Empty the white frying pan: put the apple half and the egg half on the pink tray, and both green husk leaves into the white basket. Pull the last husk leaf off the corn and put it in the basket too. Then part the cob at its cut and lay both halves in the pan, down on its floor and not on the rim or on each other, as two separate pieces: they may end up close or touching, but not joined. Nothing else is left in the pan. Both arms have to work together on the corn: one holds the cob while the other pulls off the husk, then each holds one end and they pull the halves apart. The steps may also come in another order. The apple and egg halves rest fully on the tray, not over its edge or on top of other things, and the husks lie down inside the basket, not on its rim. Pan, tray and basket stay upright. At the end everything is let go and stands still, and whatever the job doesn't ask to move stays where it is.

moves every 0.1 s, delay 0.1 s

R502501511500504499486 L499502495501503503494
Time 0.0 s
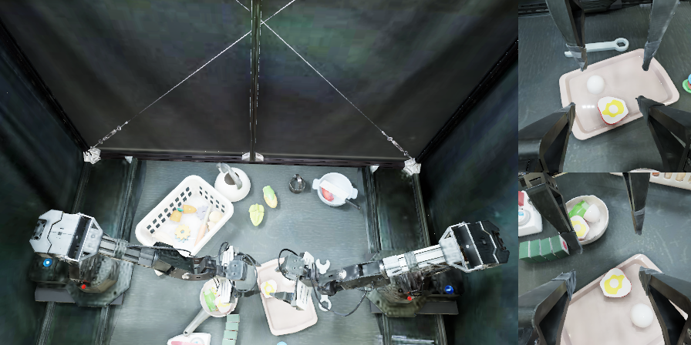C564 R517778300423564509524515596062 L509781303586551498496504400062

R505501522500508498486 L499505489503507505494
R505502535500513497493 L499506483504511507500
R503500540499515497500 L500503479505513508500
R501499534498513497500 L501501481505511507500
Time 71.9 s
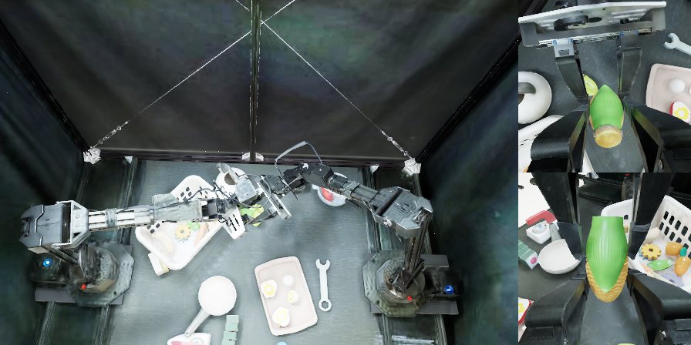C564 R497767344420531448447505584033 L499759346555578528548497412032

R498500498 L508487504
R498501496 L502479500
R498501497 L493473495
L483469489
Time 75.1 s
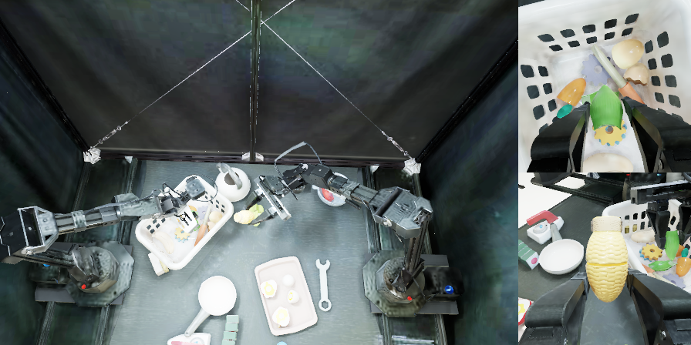C564 R497767343421531447446505584032 L455791356533590528565500424031

L497521494
L496518494
L496513494
L496513494
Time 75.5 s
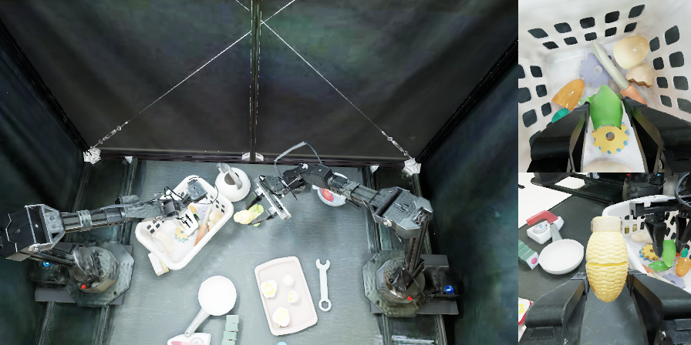C564 R497767343421531447446504584032 L455795356533590528565500424031

L497514494
L496515494
L497515494
L496512494
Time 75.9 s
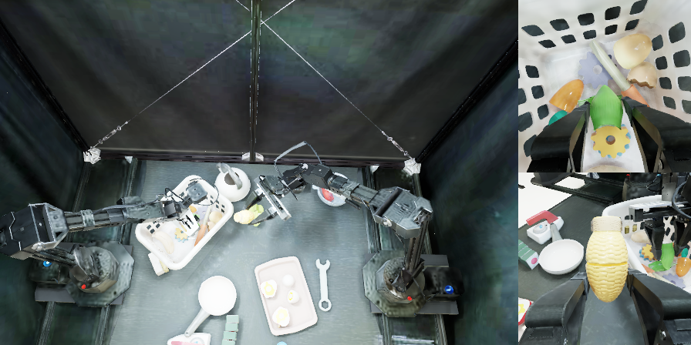C564 R497767343421531447446504584032 L455798356533590528565500424031

L496509494
L496508494
L496507494
L496507494
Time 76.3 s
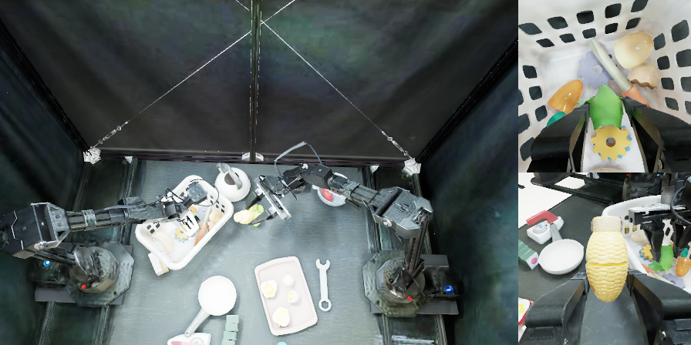C564 R497767343421531447446504584032 L455799356533590528565500424031

L496506494
L496506494
L496506494
L496506494
L496506494
L496506494
L496506494
L496506494
L496506494
L496506494
L496506494
L496506494
L496506494
L496506494
L496506494
L496506494
L496506494
L497505495
L497505496
L497505495
L497505495
L498504495499500501525
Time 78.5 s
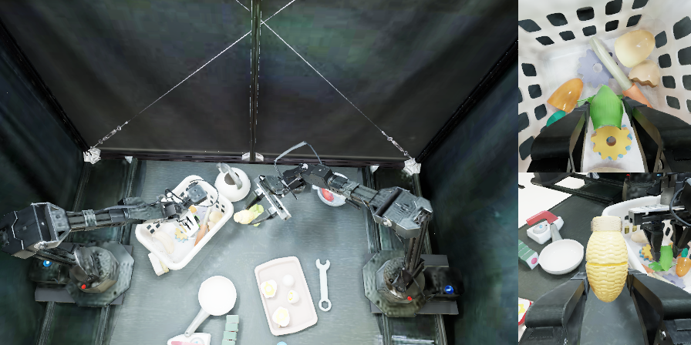C564 R497767343421531447446504584032 L454799356532591528565500424031

L498504496499500501525
L497504495499500501518
L497504496
L498504496
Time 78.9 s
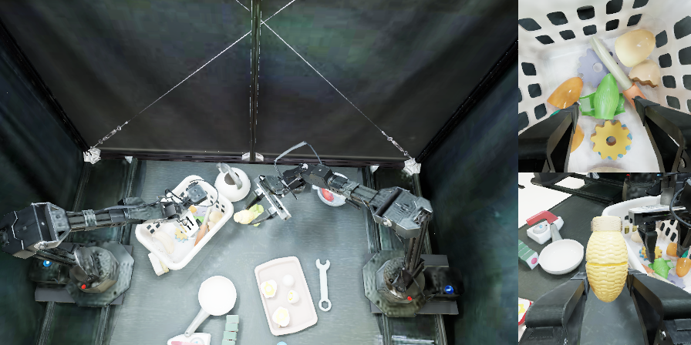C564 R497767343421531447446504584032 L454799356532591528565500424055

L498504496
L498504495
L498491496500502500500
L498477496501504498500
L499456497503505495500
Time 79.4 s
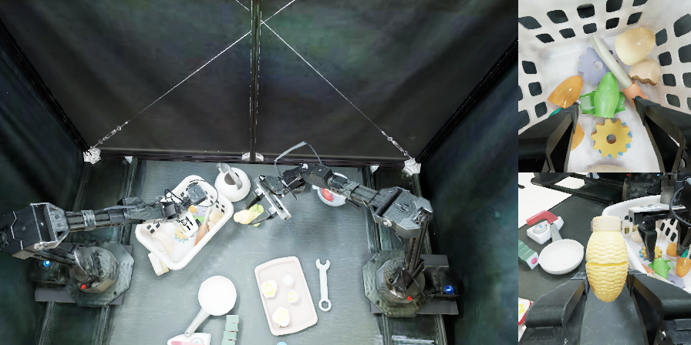C564 R497767343421531447446504584032 L453797355532591527564500423055

L502440498504506493500
L511435495505506492500
L520435491505506491500
L535443483505507492500
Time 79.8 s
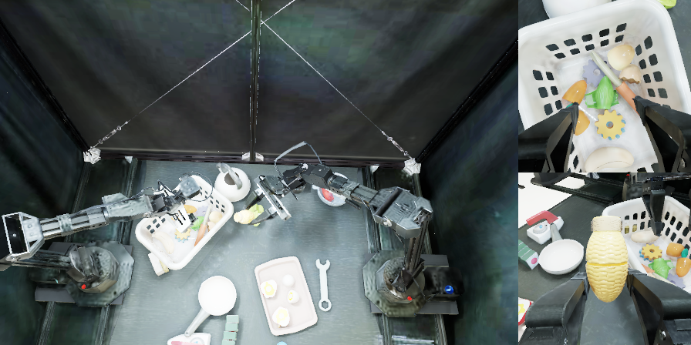C564 R497767343421531447446504584032 L455776355541586530559499420055

L547450477504508493500
L553456473504508494500
L553459474504507494500
L550462475504506495500
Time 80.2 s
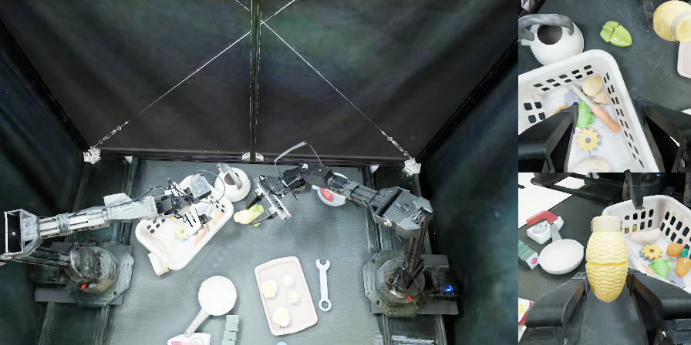C564 R497767343421531447446504584032 L470762348550581530553499415055

L546465478504505495500
L539477484503504496500
L533488489502504497500
L524501496501502498500
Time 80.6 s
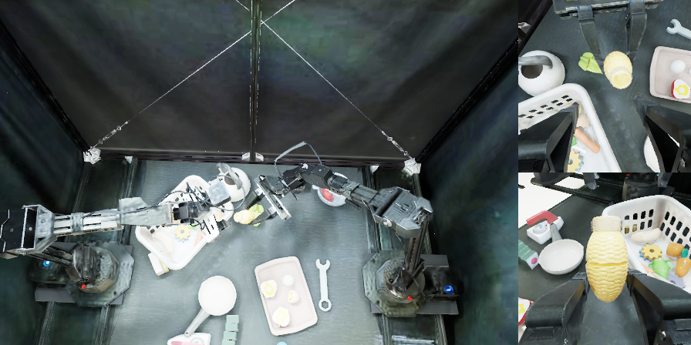C564 R497767343421531447446504584032 L485752342555577531549500413055

L519508500
L515511501
L513509502
L512509503
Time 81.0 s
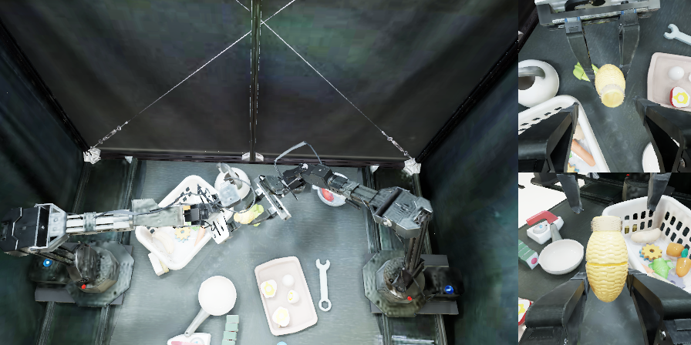C564 R497767343421531447446504584032 L490756342556577530548500412055

L511509503
L508505502
L507504502
L507504501
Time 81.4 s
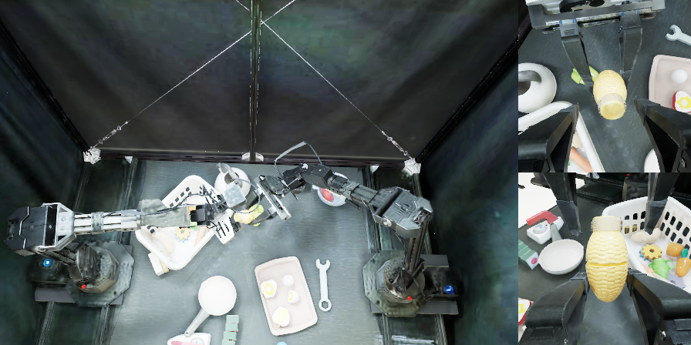C564 R497767343421531447446504584032 L493759343556577530548500412055

L507504502
L506501501
L506502501
L507502501
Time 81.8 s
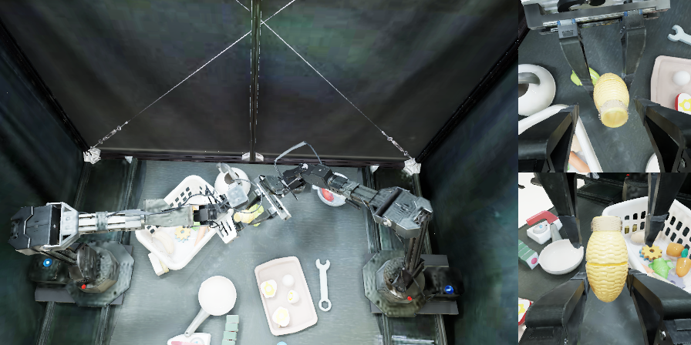C564 R497767343421531447446504584032 L494761344556577530548500412055

L507503501
L506500500
L505498499
L504497500
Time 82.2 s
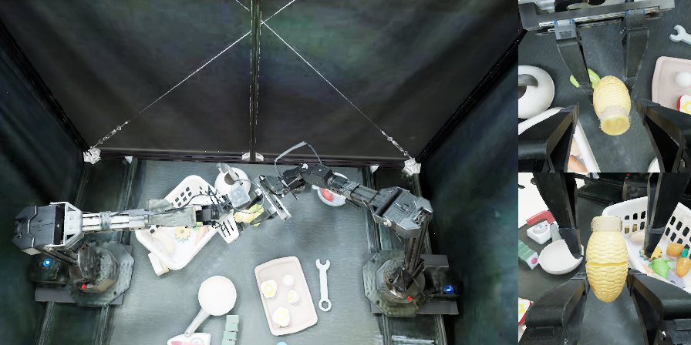C564 R497767343421531447446504584032 L495763345556577530548500412055

L503496499
L503496499
L503496499
L503496499
L503496499
L503496499
L503496499
L503496499
L503496499
L502497498
L501499498
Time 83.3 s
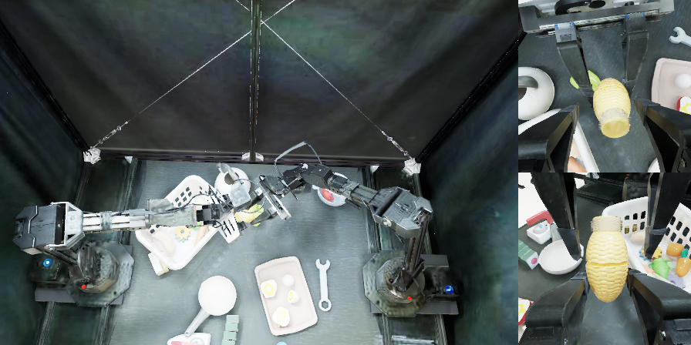C564 R497767343421531447446504584032 L496762345556577531548500412055

L501498498
hold
L501498499
hold
L500499498
L500499498
L500499498
L500499498
L500499498
L500499498
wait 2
L500500498
L500501497
L500502497
L500501497
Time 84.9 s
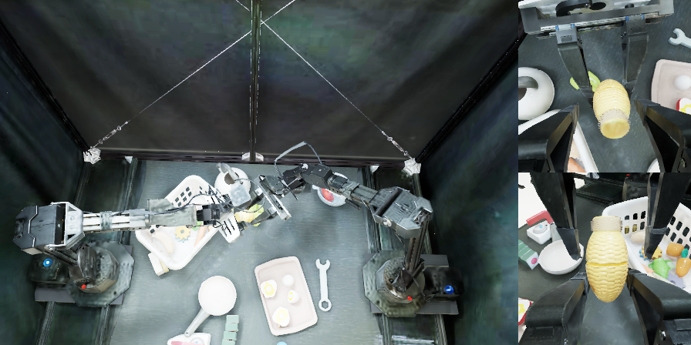C564 R497767343421531447446504584032 L496762345557576531548499412055

L499502498
L499502498
L499502498
L499502498
L499503498
L499502498
L499501499
hold
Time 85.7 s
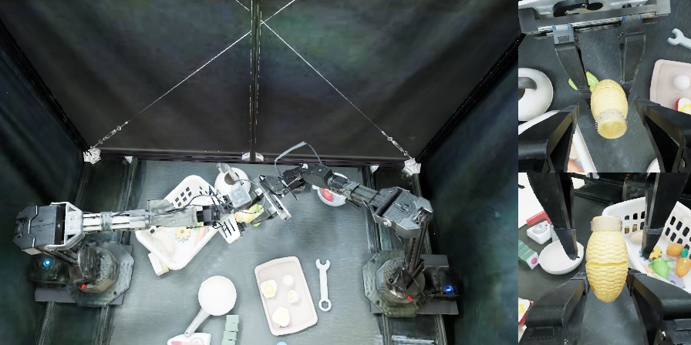C564 R497767343421531447446504584032 L496762345557576531548499412055

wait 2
L499501499500500500460
L500500499500500500460
L500499500500500500469
L499500501500500501474
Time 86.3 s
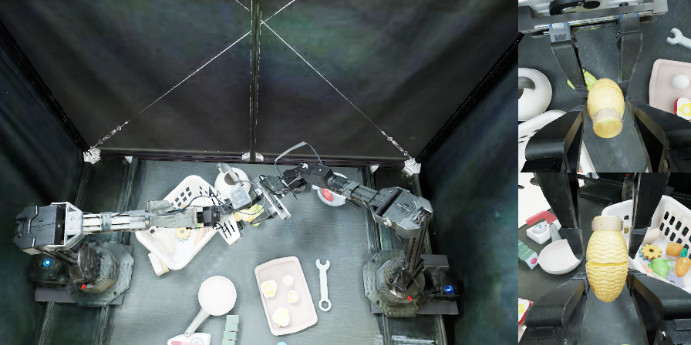C564 R497767343421531448446504584032 L496762344557576530548499412037

L499500501500500501474
L499500501500500501474
hold
hold
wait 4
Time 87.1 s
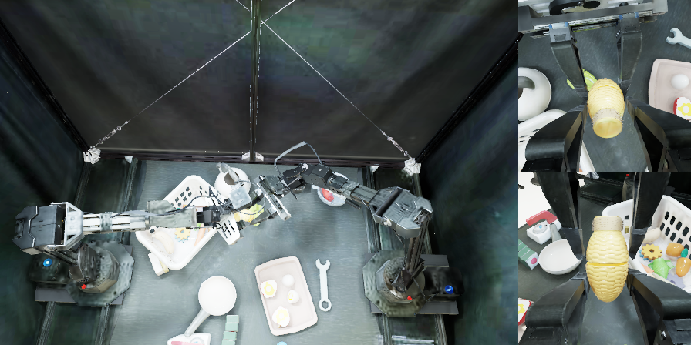C564 R497767343421531448446504584032 L496762344557576530548499412037

L499500502
L500500502
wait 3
R503503501 L498498500
R505507503 L496495499
R506508502 L494492498
R508511502500500499490 L492489497
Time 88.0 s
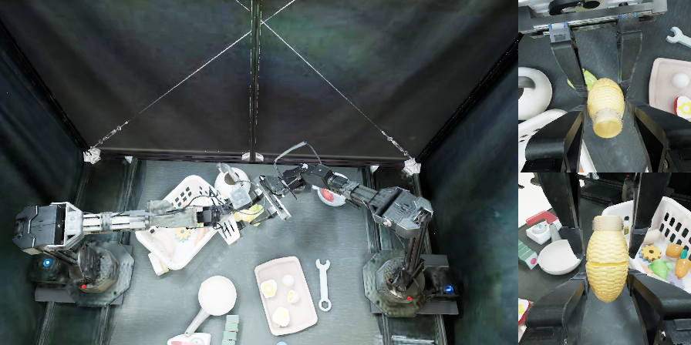C564 R496767343420530447446503584032 L496762344557577530547500412037

R509515500503501494490 L486486492
R509517498505501490490 L482484487499499500490
R507514492507501489490 L484499477497500503490
R506510488508501489490 L486514469495500505490
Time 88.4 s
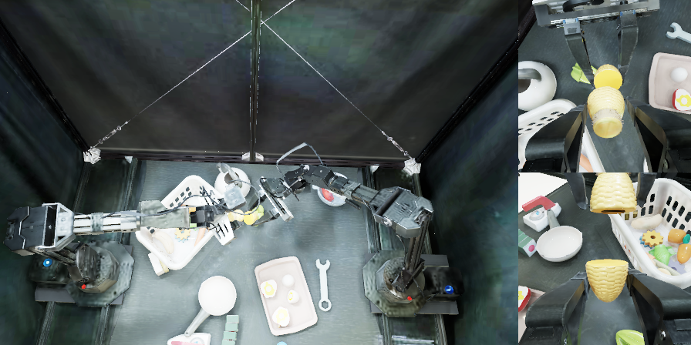C564 R500773344423540450447504585032 L491758341554578530548501412037

R505509486508501489490 L487524466495500507490
R504510486508501489490 L486525466495500507490
R505510487508501489490 L486525466496500507490
R505510487508501489490 L486527466496500507490
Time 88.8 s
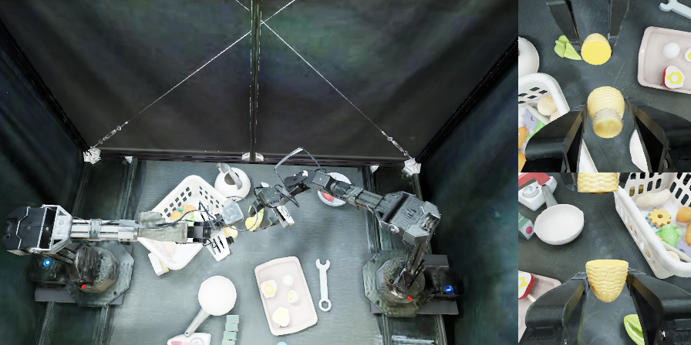C564 R501777340429555456449504586032 L486766329547584525548500412037

R503505490506500493490 L490519478497500505490
R503506490506500493490 L490521478497500506490
R504508490507501491490 L489526474496499507490
R505510488508501490490 L487531467495499509490
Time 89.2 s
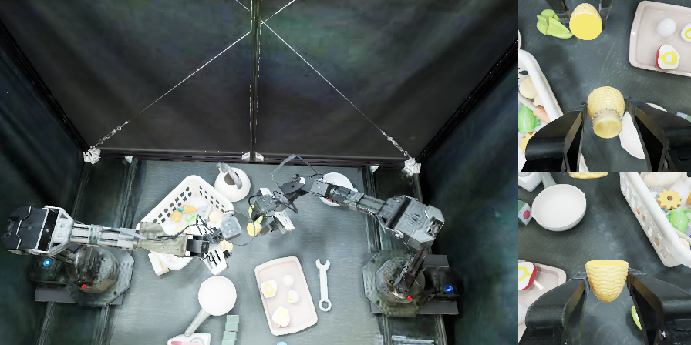C564 R503780337436566461451504587032 L483773321541588522548500412037

R503506489506500494490 L490522475496500506490
R503507490506500493490 L489523476496499506490
R505508490507501491490 L488526474496499507490
R505510488508500490490 L486531468496499509490
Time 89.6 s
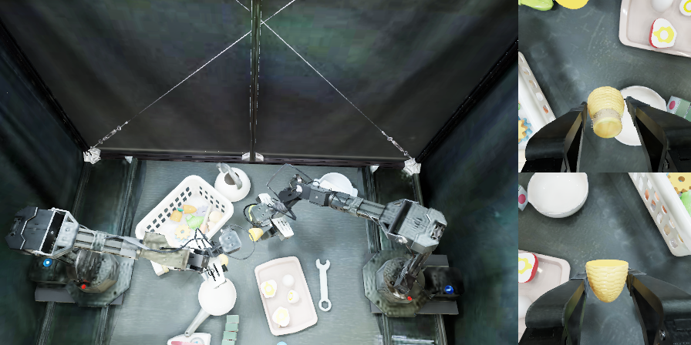C564 R504784335444575466452503588032 L480780313535592518548499412037

R502505491506499494490 L489523476497500506490
R502504493506500494490 L489522477497499506490
R502505494507501493490 L487525475496499507490
R500504491507500494490 L486528471496499508490
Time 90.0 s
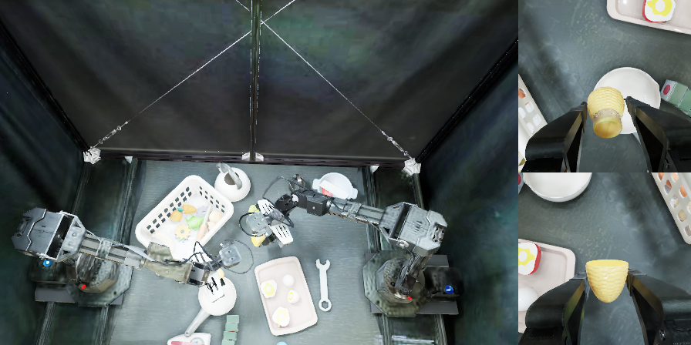C564 R506788332453583472453503588032 L476787304528595515548499412037

R499501490507499495490 L487529472496500508490
R499501493507500495490 L488529475496499508490
R497498496506500497490 L490527483497499506490
R497497497504500499490 L492524488498499503490
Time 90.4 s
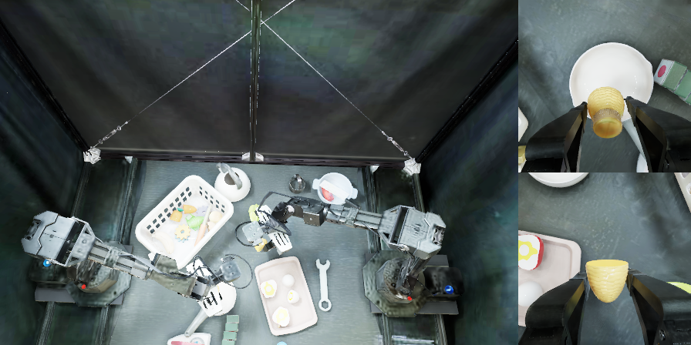C564 R508790329460588476453502588032 L473794296520597511548500412037

R496496498 L494523493
R496495499 L496522495
R495495499 L496516497
R495495499 L496516498
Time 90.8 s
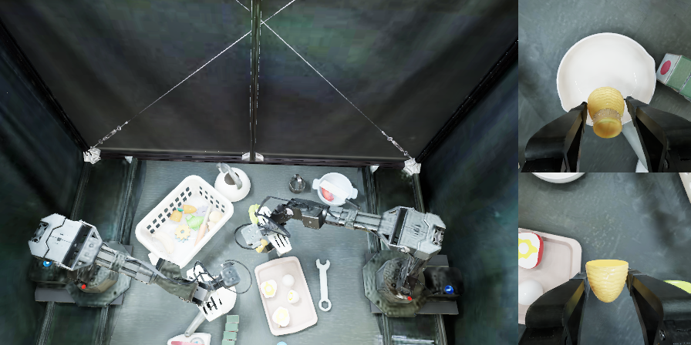C564 R508791329461590478453501588032 L473801294519598510548499412037

R495495499 L496515499
R495495499 L496515499
R495495499 L496512499
R496495499 L495512499
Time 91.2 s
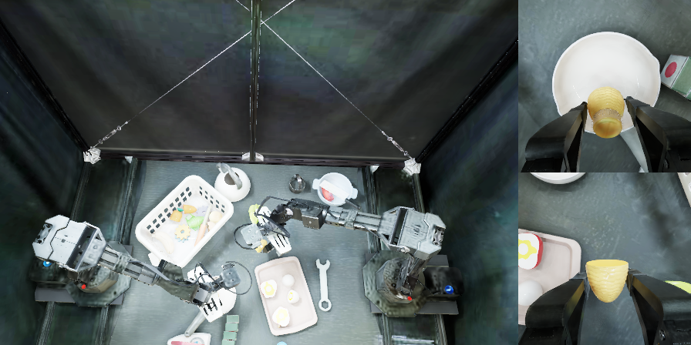C564 R507790329461589479453500588032 L473804294519598510548499412037

R497496499 L496513499
R499497500 L497513499
R499498500 L496511498
R499497500 L495508499
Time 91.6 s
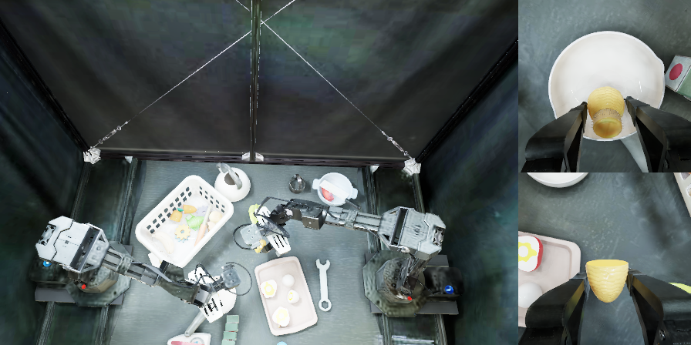C564 R507790329460589479453500588032 L473807294519598510548499412037

L496505499
L496505499
R499498499 L496505499
R499498499 L496505499
L496505499
L496504499
L496504499
L495505499
L495505499
L496504499
L496504499
L496504499
L496504499
L496504499
L496504499
L496504499
L496504499
L496504499
L496504499
L496504499
L496504499
L496504499
L496504498
L496504499
L496504499500499501514
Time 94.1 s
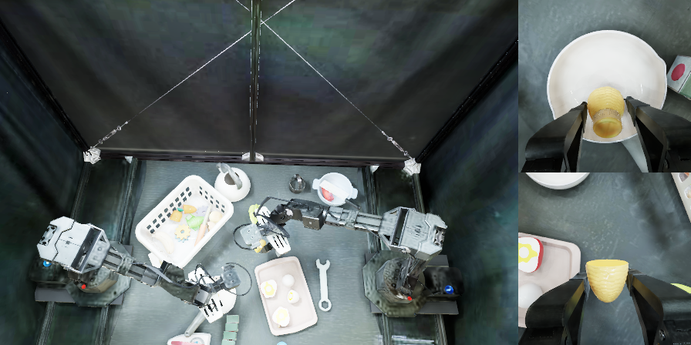C564 R507789329460589479453500588032 L473807294519598510548499412037

L496504499500499501512
L496504499500499501509
L497504498
L497504498
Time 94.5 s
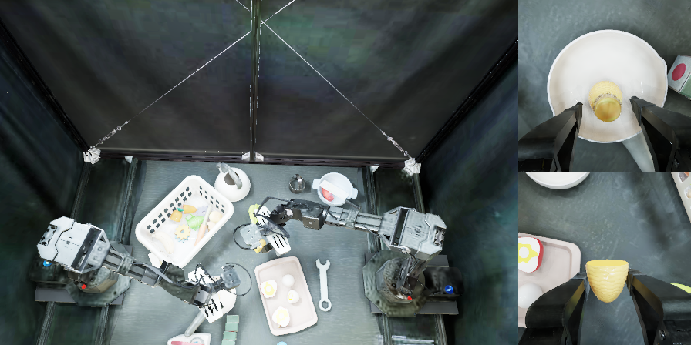C564 R507789329460589479453500588032 L473808294519598510548500412047

L497503499
L497491499
L497480499
L495467500
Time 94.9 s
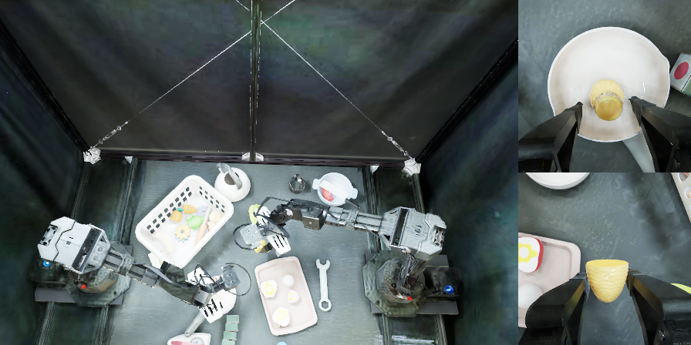C564 R507789329460589479453500588032 L471807294516598511549501413047

L494458499
L497469498
L486478500
L474482503
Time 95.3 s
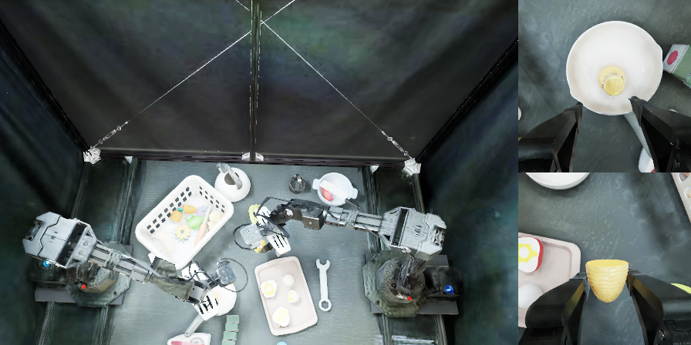C564 R507789329460589479453500588032 L468796295517598510549501413047

L469485504
R495501495 L465489505
R490503489 L461491506
R487504485 L461492506
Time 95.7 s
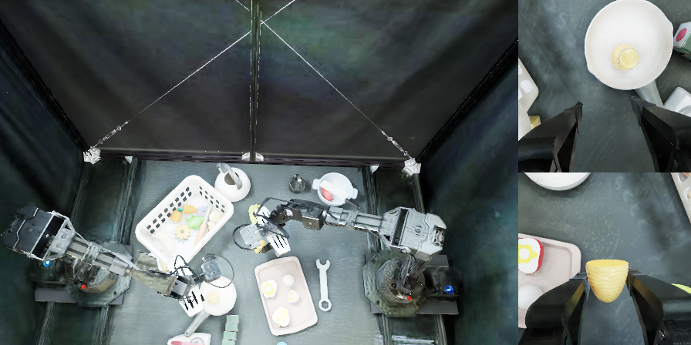C564 R505789327459589479454499589032 L457791297518598510548500412047

R482509479 L461494507
R477510474 L462495507
R475510473 L465496506
R474510471 L471498504
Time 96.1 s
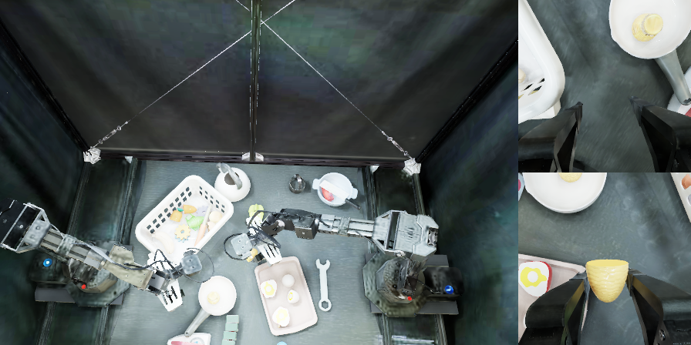C564 R499790320459589479454500589032 L446788300519598510548500412047

R473511470 L475499504
R473510470 L478499504
R473511470 L483501503
R472510470 L487502501
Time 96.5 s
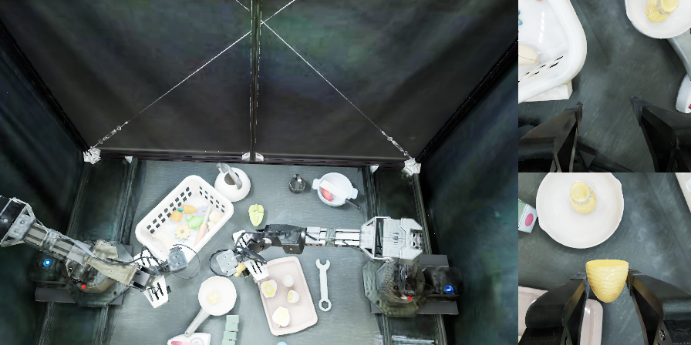C564 R489793308459589479454500589032 L437786301519598510548499412047

R475509474 L490502501
R478511477 L493503500
R479513479 L496503500
R484516484 L497504499
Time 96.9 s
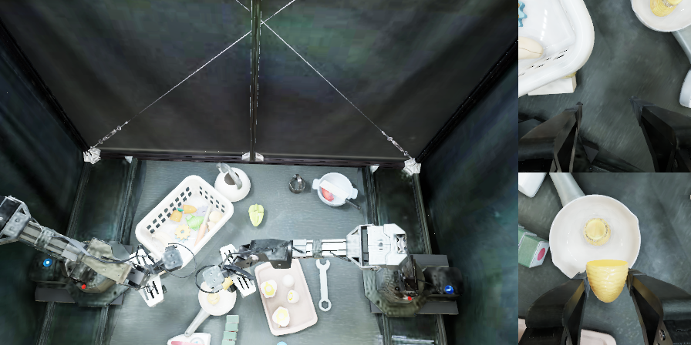C564 R481797300459589479453500588032 L436786302519598510548499412047

R489516488 L497504499
R493518495 L497504499
R496518498 L498504500
R497512500 L498504500
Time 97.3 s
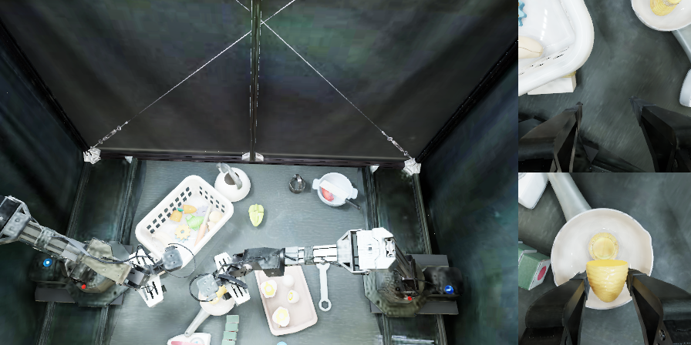C564 R478802297459589479453499589032 L435786302519598510548499412047

R499512499 L498504500
R500513499 L498504500
R500513499 L498504500
R502513499 L498504499
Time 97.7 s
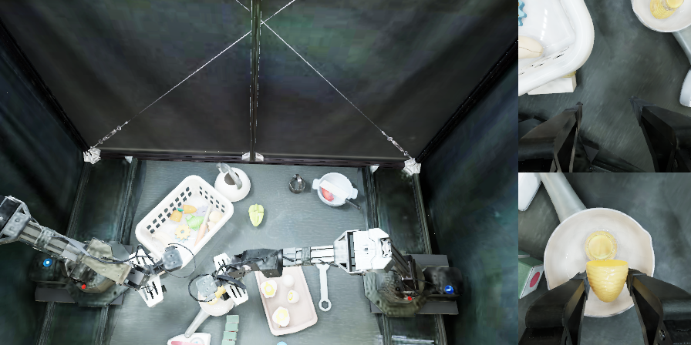C564 R477804297458588479454499589032 L435786302519598510548499412047

R504514499 L498504500
R503514499 L498503500
R503515499 L498504500
R504513499 L498504500
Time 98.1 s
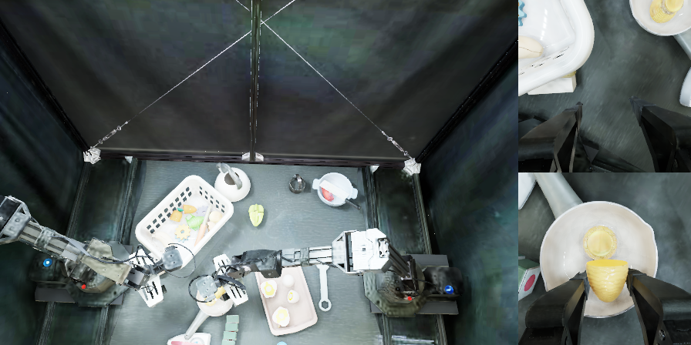C564 R476807297458588479454499589032 L435786302519598510548499412047

R504509499 L498504500
R504507499 L498504500
R503506499 L498504500
R504507499 L498504500
R504507499 L498504500
R503506499 L499503500
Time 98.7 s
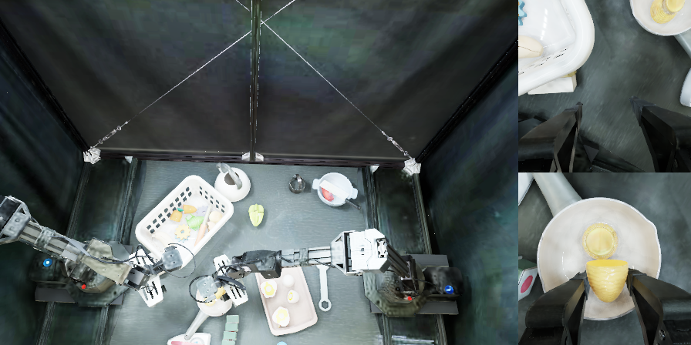C564 R477808297458588479454499589032 L435786302519598510548499412047

R503506499 L499503500
R503506499
R503506499
R503506499
R503504499
R502503500
